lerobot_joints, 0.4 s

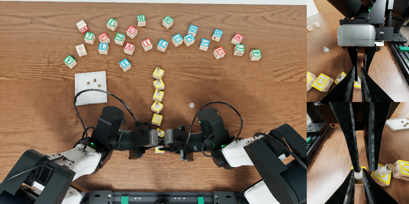R joints 30 97 15 38 -54 -38, 170 0 43, -3 90 -43, 100 3 -1, 17. L joints -28 84 14 30 54 34, 177 11 81, 5 -92 -39, -100 -5 0, 14. Camera 20 42 877, 34 -1 -94, 0 -100 2
{"right_j1.pos": 30.3, "right_j2.pos": 97.0, "right_j3.pos": 15.4, "right_j4.pos": 37.7, "right_j5.pos": -53.6, "right_j6.pos": -37.8, "right_grip.pos": 18, "left_j1.pos": -27.8, "left_j2.pos": 84.2, "left_j3.pos": 14.0, "left_j4.pos": 30.2, "left_j5.pos": 53.7, "left_j6.pos": 33.9, "left_grip.pos": 15}

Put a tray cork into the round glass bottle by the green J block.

{"right_j1.pos": 30.3, "right_j2.pos": 97.0, "right_j3.pos": 15.4, "right_j4.pos": 37.7, "right_j5.pos": -53.6, "right_j6.pos": -37.8, "right_grip.pos": 13, "left_j1.pos": -27.8, "left_j2.pos": 84.3, "left_j3.pos": 13.4, "left_j4.pos": 30.3, "left_j5.pos": 53.7, "left_j6.pos": 35.0, "left_grip.pos": 16}
